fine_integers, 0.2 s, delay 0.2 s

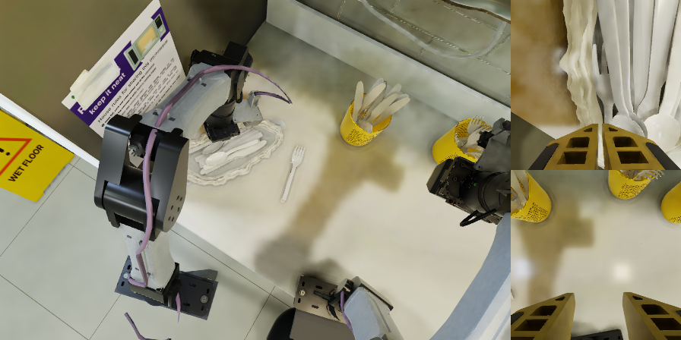R 219 -316 228, 31 -12 -94, -38 -93 -1, 38. L 355 121 41, -3 14 -99, -89 -45 -4, 3. Camera 63 12 760, 28 1 -96, 9 -100 1
21898,-31568,22789,29877,-5893,5075,3831,35507,12050,4132,-25828,15886,1576,254

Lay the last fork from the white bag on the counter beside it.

21904,-31560,22797,29879,-5888,5084,3912,35301,11997,2589,-25974,15695,2062,1834
